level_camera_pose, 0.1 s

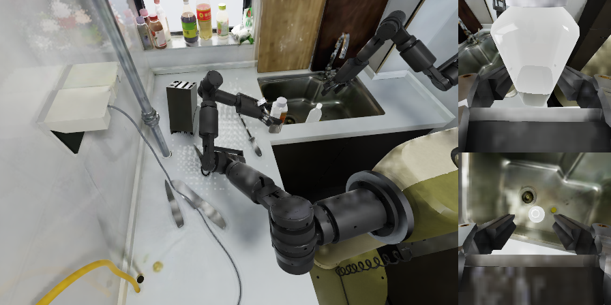R 491 701 840, -16 96 21, 94 8 32, 60. L 212 688 667, 88 46 7, 8 -1 -100, 59. Camera 1008, 0 82 57, 100 0 0
R623675460484596521594508532060 L553672417588546507508499400059

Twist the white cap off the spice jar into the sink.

R624669457486597520599512511062 L561672419588546510512499401018
